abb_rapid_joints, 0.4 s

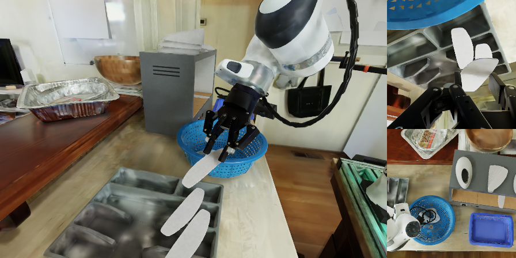R joints 15 0 7 -140 67 151 -106, 495 251 160, 21 57 -79, -94 34 -1, 37. Camera 403 608 401, 35 -83 -44, -92 -40 4
MoveAbsJ [14.7,-0.4,6.9,-140.0,67.4,150.7,-106.2], vmax, fine, tool0;
g_MoveTo 37.1;

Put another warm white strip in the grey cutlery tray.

MoveAbsJ [19.9,7.9,11.4,-131.5,60.7,151.2,-101.9], vmax, fine, tool0;
g_MoveTo 26.7;
